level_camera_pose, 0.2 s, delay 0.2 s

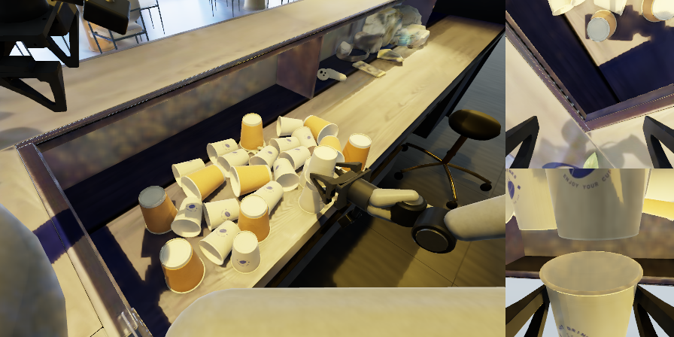R 173 442 422, -57 19 80, -82 -4 -57, 67. L -256 158 321, -10 98 19, 19 21 -96, 89. Base. Camera 574, 0 71 70, 100 0 0
R543610355443519580418496443067 L436539330490598519519521404089 B500500500

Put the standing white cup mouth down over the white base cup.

R543611355443519580418496442064
